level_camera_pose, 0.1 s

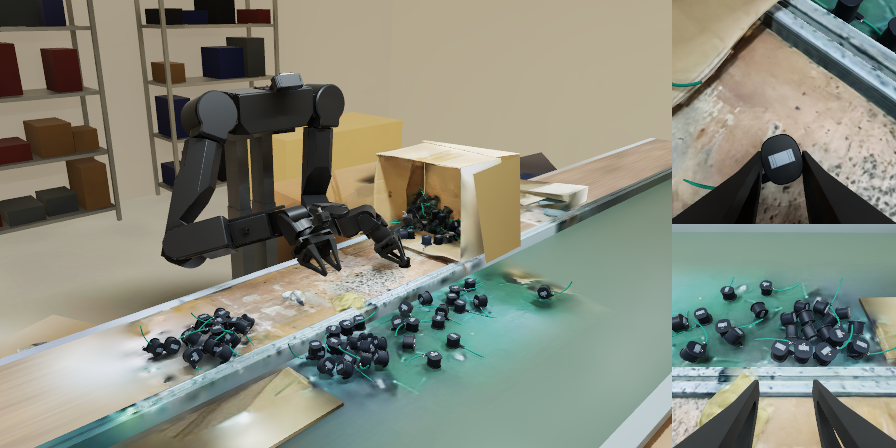R -13 574 1257, 56 53 -63, -74 -1 -67, 41. L 195 679 1552, 65 76 -7, -11 0 -99, 30. Camera 700, 0 34 94, 100 0 0
R497643564556553437426499433041 L549670638565576493489500401030

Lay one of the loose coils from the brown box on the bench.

R497643564556553437426499433042 L549669637564576493488500401024
